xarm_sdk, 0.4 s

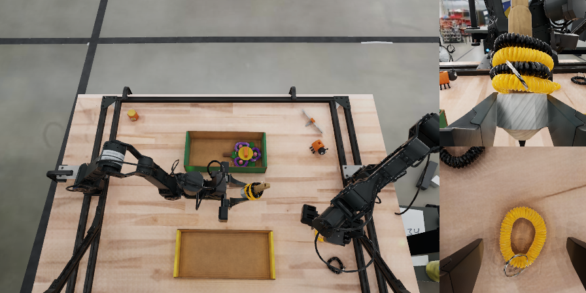R -148 -326 29, -25 7 -97, 27 96 0, 69. L -46 -69 120, -3 -100 -4, -100 3 0, 36. Camera -301 6 1047, 41 1 -91, 0 -100 -1
right.set_servo_cartesian([-148.3, -326.0, 28.9, 179.9, -14.8, 164.2])
right.set_gripper_position(728)
left.set_servo_cartesian([-46.4, -69.1, 120.1, -175.1, -87.8, -96.6])
left.set_gripper_position(378)

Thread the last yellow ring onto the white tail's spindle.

right.set_servo_cartesian([-152.8, -324.7, 11.8, 179.8, -14.8, 164.2])
right.set_gripper_position(307)
left.set_servo_cartesian([-46.3, -69.1, 120.2, -173.8, -88.0, -97.8])
left.set_gripper_position(0)
